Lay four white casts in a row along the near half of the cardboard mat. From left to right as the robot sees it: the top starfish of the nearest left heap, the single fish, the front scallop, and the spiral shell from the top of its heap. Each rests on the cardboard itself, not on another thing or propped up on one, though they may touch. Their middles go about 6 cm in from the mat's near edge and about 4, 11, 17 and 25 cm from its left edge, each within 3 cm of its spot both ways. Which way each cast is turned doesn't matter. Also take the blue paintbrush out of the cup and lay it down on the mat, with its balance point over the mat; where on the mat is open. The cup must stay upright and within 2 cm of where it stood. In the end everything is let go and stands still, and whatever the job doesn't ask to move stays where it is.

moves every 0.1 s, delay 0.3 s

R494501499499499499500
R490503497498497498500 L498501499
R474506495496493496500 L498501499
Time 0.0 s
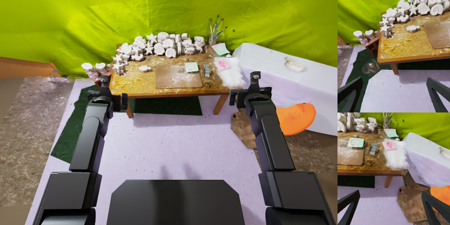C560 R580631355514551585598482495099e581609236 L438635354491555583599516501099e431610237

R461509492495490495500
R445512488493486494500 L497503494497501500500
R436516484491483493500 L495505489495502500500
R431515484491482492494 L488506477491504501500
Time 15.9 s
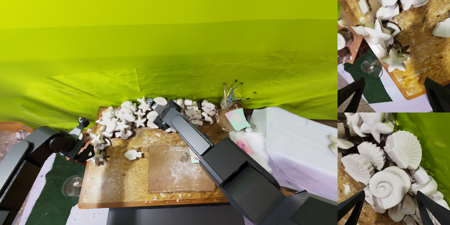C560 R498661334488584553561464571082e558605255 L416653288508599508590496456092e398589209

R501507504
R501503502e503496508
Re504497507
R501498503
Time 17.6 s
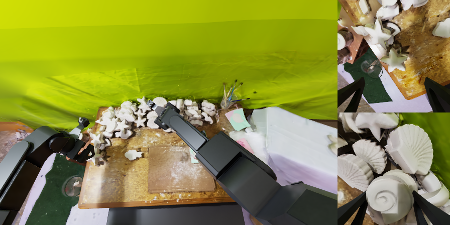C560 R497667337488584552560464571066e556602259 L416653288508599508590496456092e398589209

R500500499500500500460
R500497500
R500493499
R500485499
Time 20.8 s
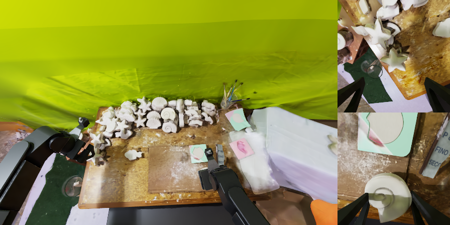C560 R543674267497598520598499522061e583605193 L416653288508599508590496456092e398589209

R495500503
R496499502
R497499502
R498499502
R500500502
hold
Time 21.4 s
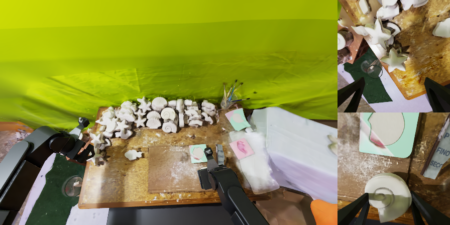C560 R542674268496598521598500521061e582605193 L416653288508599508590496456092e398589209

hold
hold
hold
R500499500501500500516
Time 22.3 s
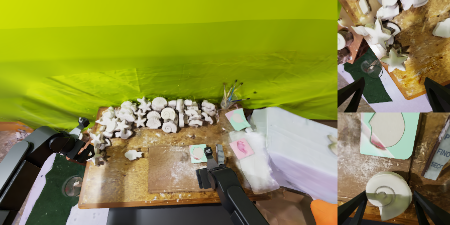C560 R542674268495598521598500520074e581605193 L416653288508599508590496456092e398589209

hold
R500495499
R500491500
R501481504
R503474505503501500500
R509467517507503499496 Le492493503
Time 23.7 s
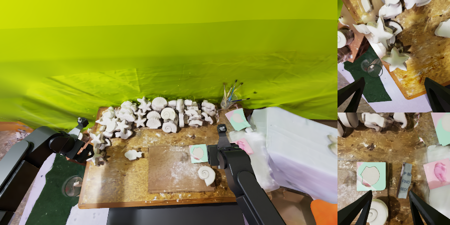C560 R551653292504588547600493505057e582607199 L415653288507599508591497459092e396587209

R526482558517510496492 L509526493501471495500
R526483557517510496487 L505528493500476496500
R526483557517510496492 L503528493500482497500
R525492555513509497490 L499526494499489499500
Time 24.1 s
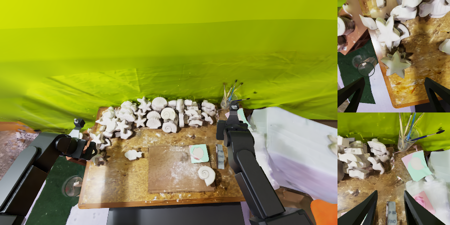C560 R562642316516571569599490488040e579609211 L416658289507599514599495488092e401591207

R524499554510507497494 L501526494499495499500
R521508546506505498495 L501523496
R518514537502504499500 L503520496
R511517522 L504513499
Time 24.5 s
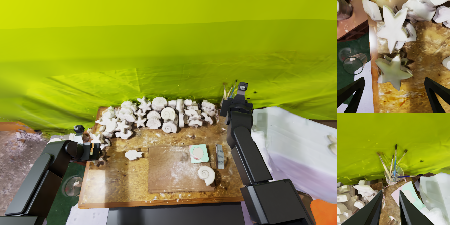C560 R571634339528551582596490473025e576610226 L417668287507598516599491509092e410597204

R507516514 L504509501
R503510506 L504506502
R502507502 L504504502
L504503502
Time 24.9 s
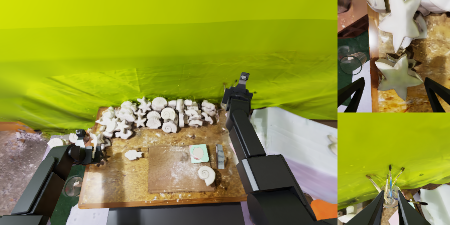C560 R577637353533546583594490468022e575608238 L416674286507599516599491511092e411598205

L504502502
L504502501
L503501501
L502501501
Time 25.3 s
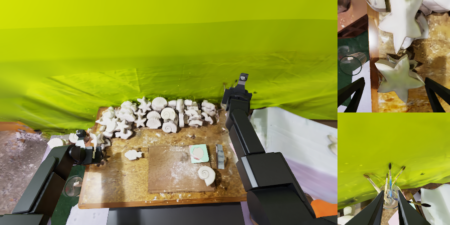C560 R578639354533547582594490468022e575608240 L416674286507599516599491511092e411598205

hold
hold
hold
hold
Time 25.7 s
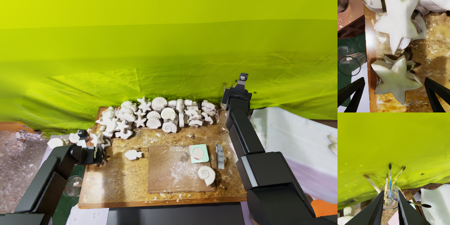C560 R578639354533547582594490468022e575608240 L417675286507599516599491510092e411598206

L500500499500500500460
L500500500500500500460
L500500500500500500460
L500500499500499500460
L500500499500500500460
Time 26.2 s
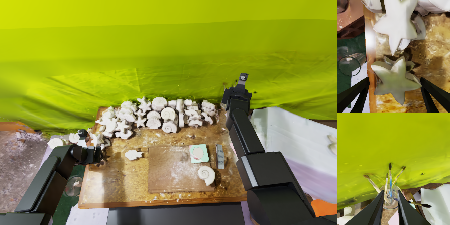C560 R578639354533547582594490468022e575608240 L417675286507599516599491510073e411598206

L500500499500500500460
L499496499
L500493499
L503485500
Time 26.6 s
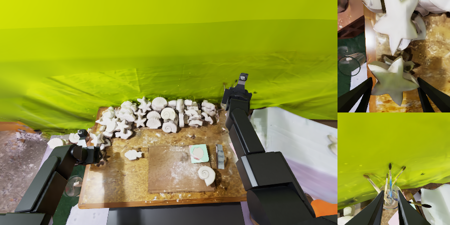C560 R578639354533547582594490468022e575608240 L417675286507599516599491511068e412598206

L505478500
L518477495501502500490
L528479492
L548486488502504499490
L562493485502506498490
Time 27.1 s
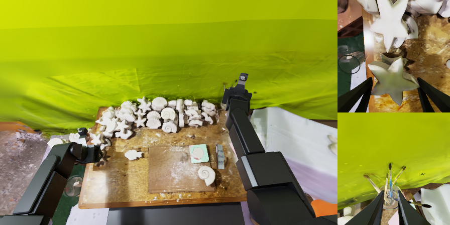C560 R578639354533547582594490468022e575608240 L419670286507599514599492511068e412598204

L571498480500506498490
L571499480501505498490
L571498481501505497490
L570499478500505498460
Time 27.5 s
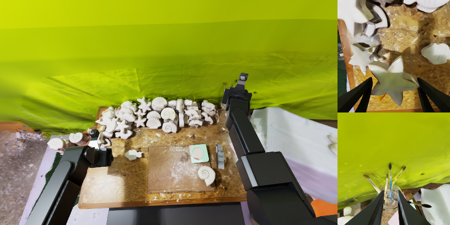C560 R578639354533547582594490468022e575608240 L436666281506599515600493507068e420601199

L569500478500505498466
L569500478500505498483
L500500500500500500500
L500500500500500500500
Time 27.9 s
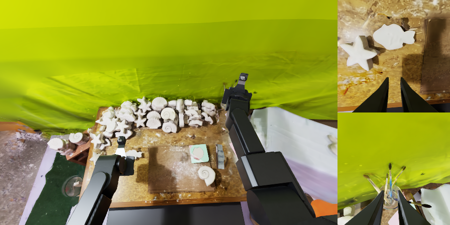C560 R578639354533547582594490468022e575608240 L462667274507599515600493500010e433605194

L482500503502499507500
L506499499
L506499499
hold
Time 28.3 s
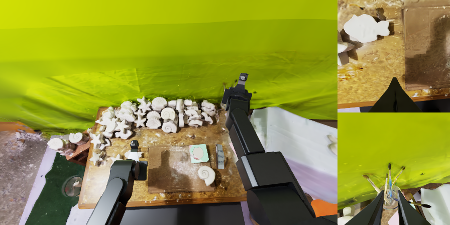C560 R578639354533547582594490468022e575608240 L470667271506599515600494498000e439606193

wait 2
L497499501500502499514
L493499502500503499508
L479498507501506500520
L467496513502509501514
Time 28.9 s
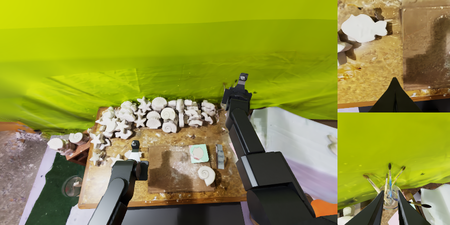C560 R578639354533547582594490468022e575608240 L472667271507599514600493498001e439606193

L453493520503512502533
L449492523504514500525
L444492524504514502537
L443494521503513502526
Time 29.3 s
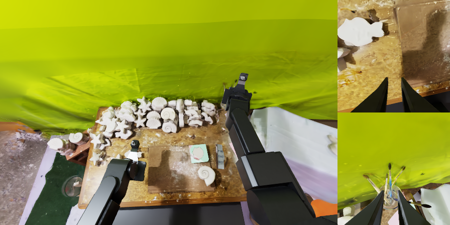C560 R578639354533547582594490468022e575608240 L469667272514598513598488485026e431605195

L451496519502511501531
L454497517502509503519
L467497513501506502516
L474498509501503502507
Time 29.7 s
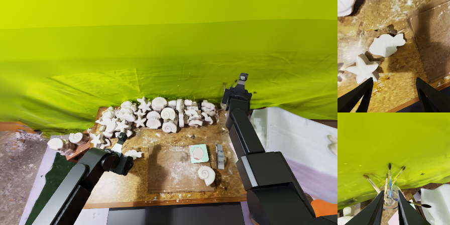C560 R578639354533547582594490468022e575608240 L454664279521597514592485463070e414599202

L484499506
L487499504
L490498505
L490498505
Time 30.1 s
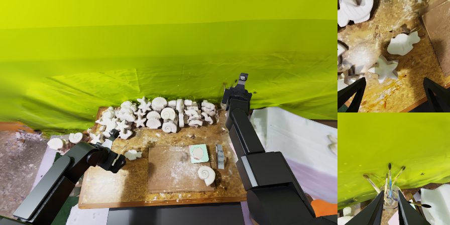C560 R578639354533547582594490468022e575608240 L446663282522597513588486454089e406595206

L490498505
L491498504
L495499502
L498499501
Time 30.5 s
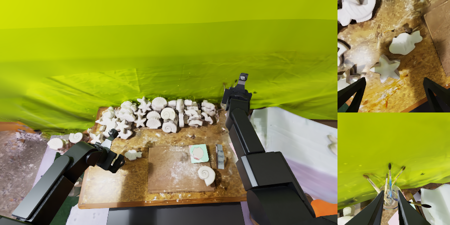C560 R578639354533547582594490468022e575608240 L445663283522597513588487454089e406595207

hold
hold
L498502500
L497505500
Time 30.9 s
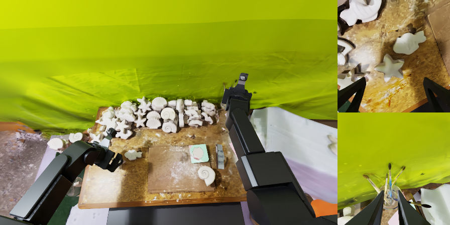C560 R578639354533547582594490468022e575608240 L443663283521597514588488455089e405594207

L496511500
L495516500
L496521499498501502500
L497525497
L503525496
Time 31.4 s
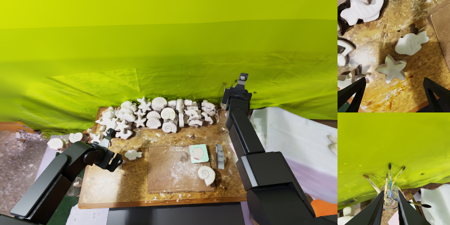C560 R578639354533547582594490468022e575608240 L442665284521597515589487455089e405594208

L505525493
L509522494
L512519495
L512514496
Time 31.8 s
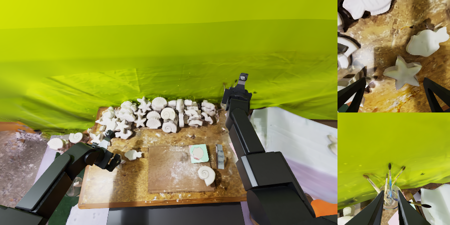C560 R578639354533547582594490468022e575608240 L438673285518597515589490456089e405595210

L511512494
L510511494
L510511494
L510511493
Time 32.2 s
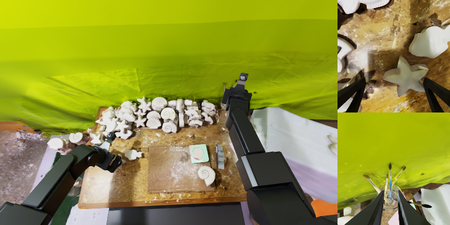C560 R578639354533547582594490468022e575608240 L438676285519597515589490455089e406595212

L510511493
L510511493
L510511493
L510511493
L510511493
L510509493
L510507494
L511502494
L512497494
L514494495500501499505
L517490497501502498505
L517496495
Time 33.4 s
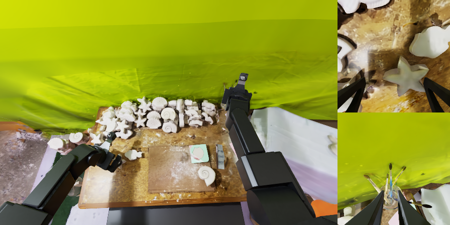C560 R578639354533547582594490468022e575608240 L438676285518597514589490455089e406596212

L516503493
L514510492
L514515491
L511517490
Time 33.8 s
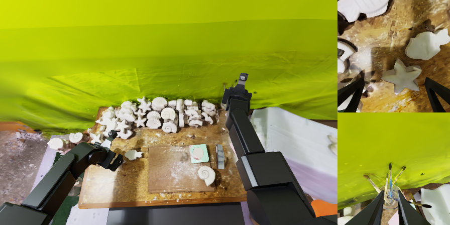C560 R578639354533547582594490468022e575608240 L440673286518597515589491455093e406596211

L510516491
L510512493
L511509495
L511505497
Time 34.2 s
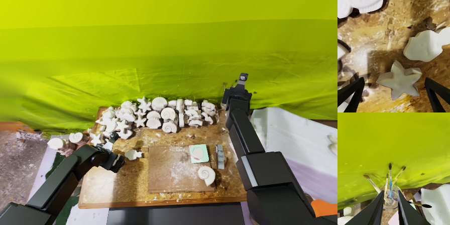C560 R578639354533547582594490468022e575608240 L441677285518597515589490455093e407596211

L511504498
L511503497
L511503497
L511503497
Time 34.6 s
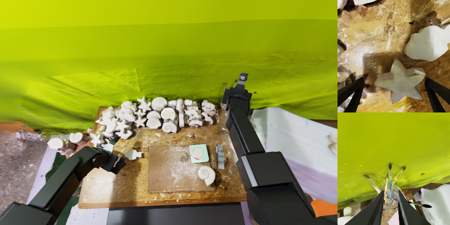C560 R578639354533547582594490468022e575608240 L441679284518597514589490455093e408597212

L511503497
L509502498
L504501499
hold
hold
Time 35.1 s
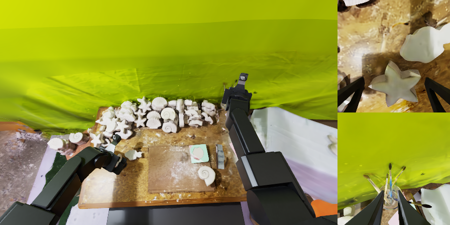C560 R578639354533547582594490468022e575608240 L443680284519597514588489455093e409597212

L501500500500500500460
L500500500500500500460
L500500500500500500460
L500500500500500500460
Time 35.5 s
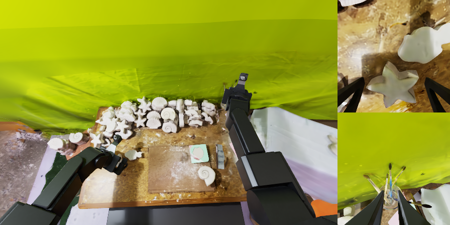C560 R578639354533547582594490468022e575608240 L443680283519597514588489454087e409598212

L500500500500500500460
L500500500500500500460
L500496500
L500493500
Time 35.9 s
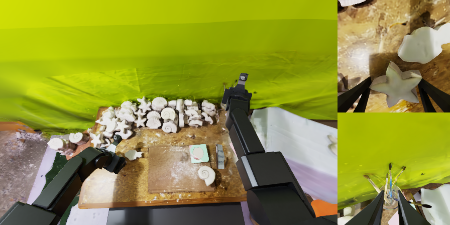C560 R578639354533547582594490468022e575608240 L443680283519597514588489454072e409598212

L503485499500499500490
L507478498
L521474493502495499490
L529476487501491499490
L550481481502488497490
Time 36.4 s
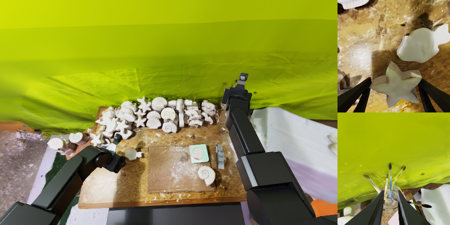C560 R578639354533547582594490468022e575608240 L444677284518598513588490454072e410598211

L561485479502486497490
L568489474501485497490
L568491473501484497490
L562497474500487496490
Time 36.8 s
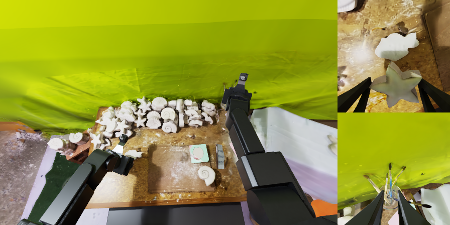C560 R578639354533547582594490468022e575608240 L456671279514598516594492468072e419601202

L551502477500490497490
L529511484499493499490
L517520486498496499490
L504524488
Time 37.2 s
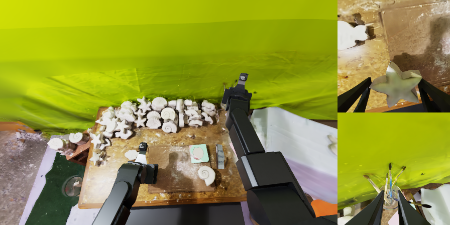C560 R578639354533547582594490468022e575608240 L480669270512597521599490488072e440606192

L500523490
L499516494
L499511495
L499504500e494501505
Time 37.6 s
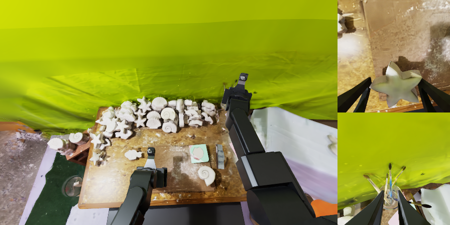C560 R578639354533547582594490468022e575608240 L487675268512597522599490493072e448607190

Le494501504
L498500501
L495501500
L495501500
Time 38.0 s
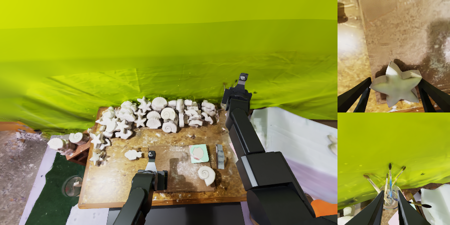C560 R578639354533547582594490468022e575608240 L488679266512597520599489494072e448607191

L495501499
L495501500
L496501500
L498500500
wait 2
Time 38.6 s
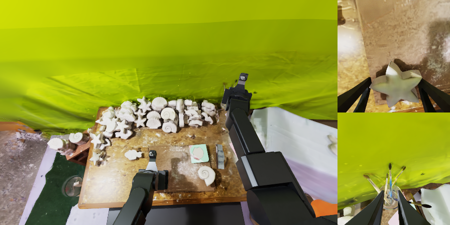C560 R578639354533547582594490468022e575608240 L488678266512597520599489494072e448607191

L499500500500500500516
L499500500500500500516
L499500500500500500514
hold
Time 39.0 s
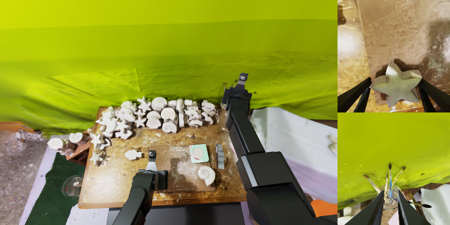C560 R578639354533547582594490468022e575608240 L488679266512597520599489494072e447607191

hold
hold
hold
L500495500
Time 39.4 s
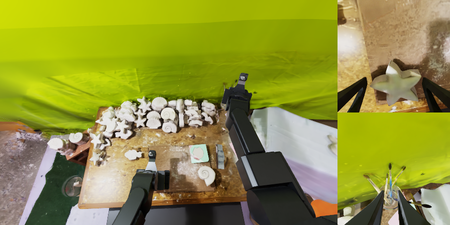C560 R578639354533547582594490468022e575608240 L488679266512597520599489494085e447607191

L500491500
L498482503501502500500
L497476504501504500500
L492475509503512501500
L490477511503518501500
L480486517503525502496
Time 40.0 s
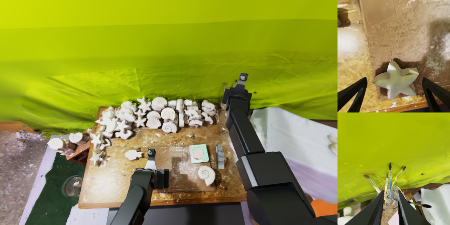C560 R578639354533547582594490468022e575608240 L487675267513597519599488493085e445607192

L477490526505531502500
L472496528505534504495
L472500523503536504500
L472505520502536504495
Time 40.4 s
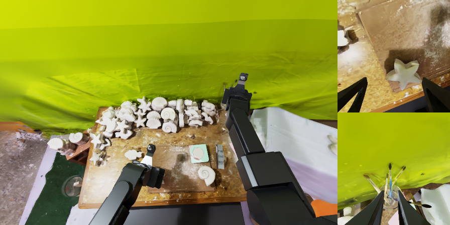C560 R578639354533547582594490468022e575608240 L482668271518597516592489464083e432605198

L470505521502535504500
L470506521501534505495
L471506521501533505500
L475506518501528504500
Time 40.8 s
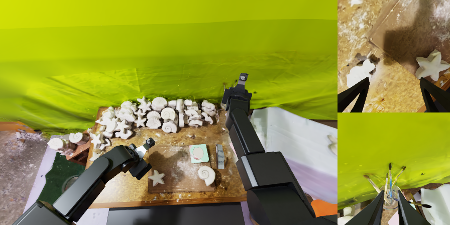C560 R578639354533547582594490468022e575608240 L472667280523597512561495421077e413600217

L476506514501522504500
L484506507500515503500
L489505504499509503500
L495504500499504502500
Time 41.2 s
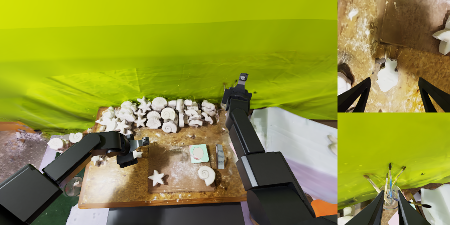C560 R578639354533547582594490468022e575608240 L463667289523597505521500402073e403592236

L497503499
L498503497
L498503497
L498503497
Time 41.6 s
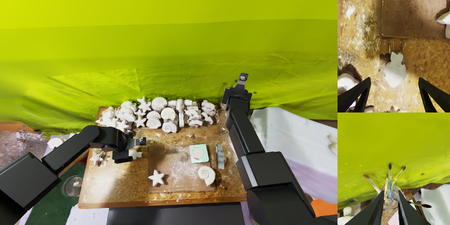C560 R578639354533547582594490468022e575608240 L460668291522598502510500400073e401589242

L498502497
L499501498
hold
hold
hold
